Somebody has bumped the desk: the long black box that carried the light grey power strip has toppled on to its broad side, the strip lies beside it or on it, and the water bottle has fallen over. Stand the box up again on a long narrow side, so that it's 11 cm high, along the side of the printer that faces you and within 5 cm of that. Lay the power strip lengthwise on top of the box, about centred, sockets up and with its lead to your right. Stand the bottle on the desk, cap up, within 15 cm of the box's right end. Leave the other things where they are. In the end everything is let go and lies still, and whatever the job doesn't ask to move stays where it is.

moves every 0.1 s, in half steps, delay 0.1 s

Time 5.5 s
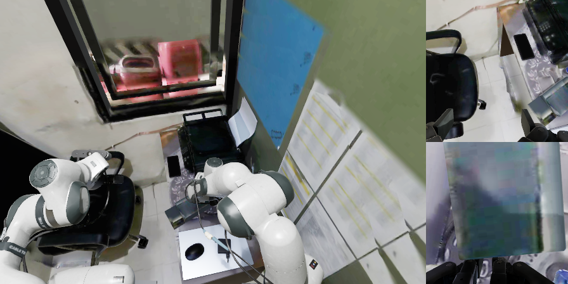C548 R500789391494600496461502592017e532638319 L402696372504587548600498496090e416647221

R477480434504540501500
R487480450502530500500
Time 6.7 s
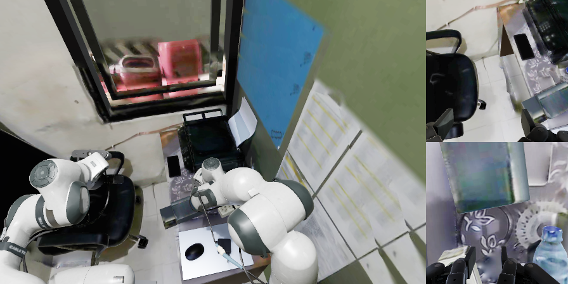C548 R508772395506599512479490597048e539629307 L402696372504587548600498496090e416647221

R566478590541508472522
R563496606543508472522
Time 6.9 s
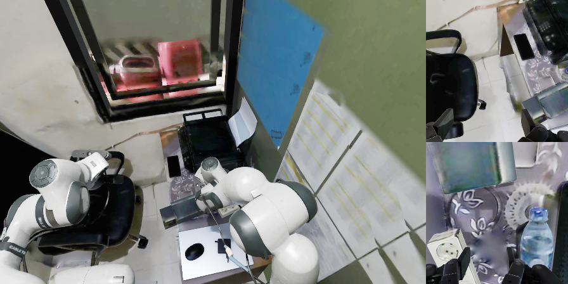C548 R514769401513597521479482596058e539629306 L402696372504587548600498496090e416647221

R560510618543506470516
R547522608536506475506
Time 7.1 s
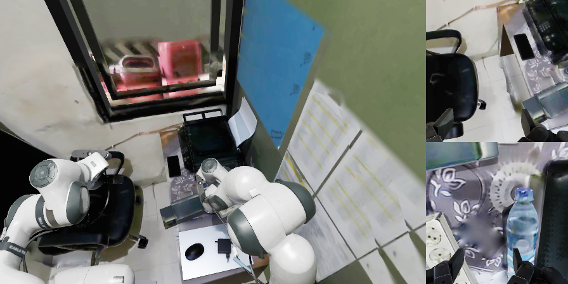C548 R520769408520593529479475595075e536631308 L402696372504587548600498496090e416647221

R539526595529504478500
R521522566522502485500
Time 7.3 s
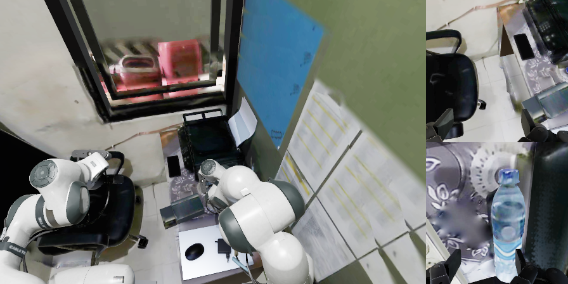C548 R524770415526590535479470593074e531634310 L402696372504587548600498496090e416647221

R508514544515500492500
R499504524511500496500
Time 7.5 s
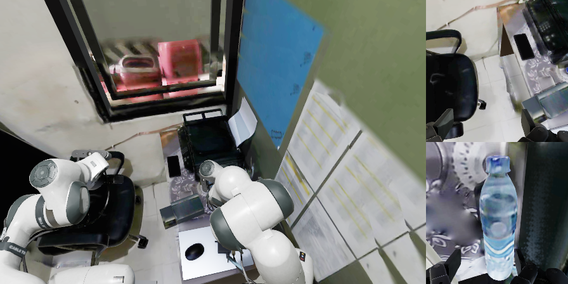C548 R525772419529588538478467592074e527637312 L402696372504587548600498496090e416647221

R494498511508500499500
R495494505506500501500
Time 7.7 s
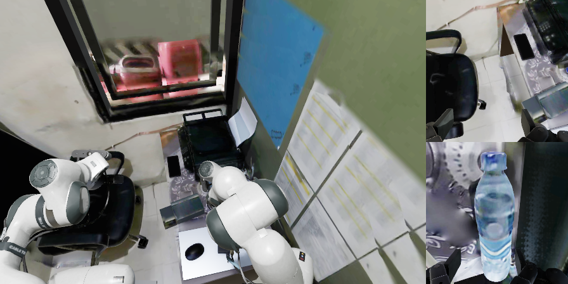C548 R525773420530587539478467592074e525638312 L402696372504587548600498496090e416647221

R495494503506500501500
R496494501
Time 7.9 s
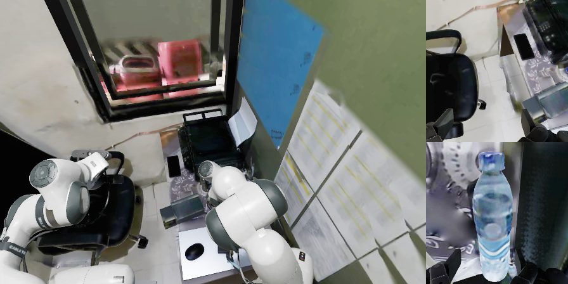C548 R525773421530587539478466592074e525638312 L402696372504587548600498496090e416647221

R496496499
R496498497
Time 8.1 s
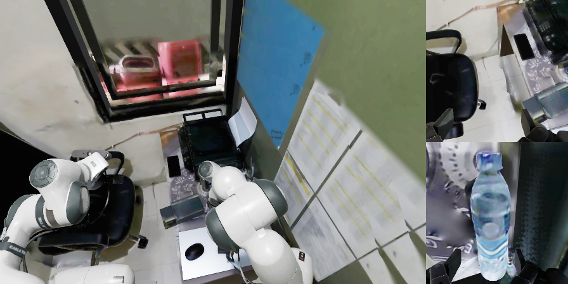C548 R525772421530586541478465591074e525638312 L402696372504587548600498496090e416647221

R499502496
R503504494
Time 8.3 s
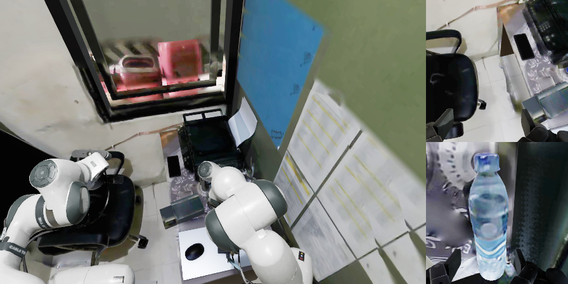C548 R524771421530586541478464591074e525638312 L402696372504587548600498496090e416647221

R503504494
R503504494
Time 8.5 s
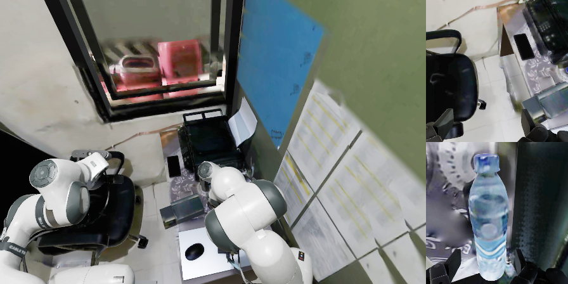C548 R524772421530586541478464591074e524638312 L402696372504587548600498496090e416647221

R501502496
hold
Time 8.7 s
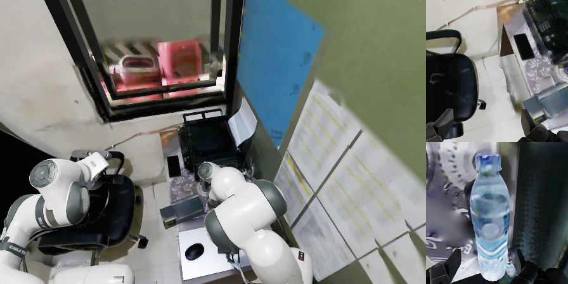C548 R525772421530586541478464591074e524638312 L402696372504587548600498496090e416647221

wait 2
R498504502
R497512504
R496530512500498500500
R495548520
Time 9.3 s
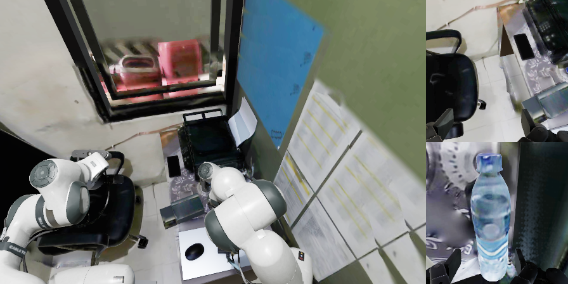C548 R524773421530586541478464591074e524639312 L402696372504587548600498496090e416647221

R494566525
R493576535
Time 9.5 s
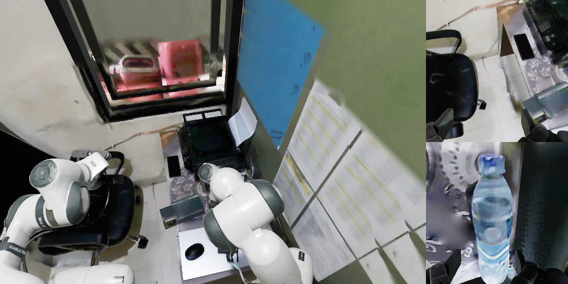C548 R524775421529586541477464591074e523640313 L402696372504587548600498496090e416647221

R492572539
R492568541
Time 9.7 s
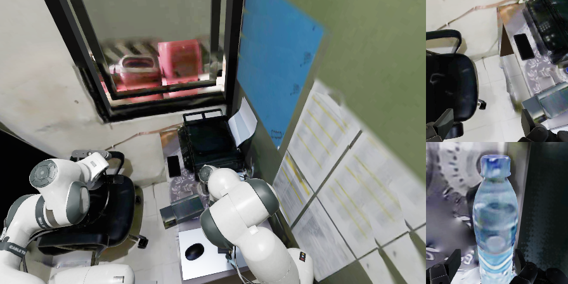C548 R525781422530586541476465590074e520644316 L402696372504587548600498496090e416647221

R491552535
R492540527
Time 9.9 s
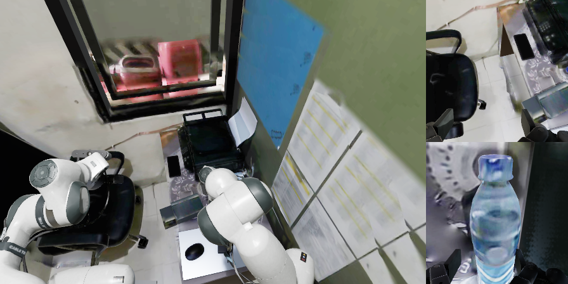C548 R524784424529586542476464590074e519647318 L402696372504587548600498496090e416647221

R494530515498502502460
R495524507498502502460
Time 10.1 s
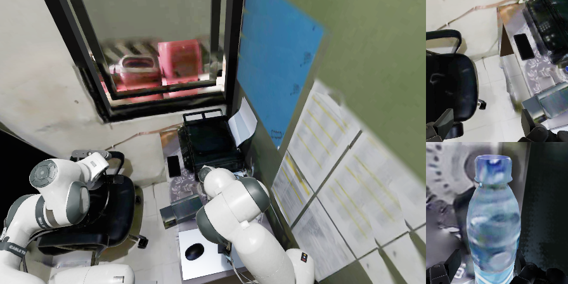C548 R524785426529585543476463590071e518649320 L402696372504587548600498496090e416647221

R498520502496502501460
R501522492496502501460
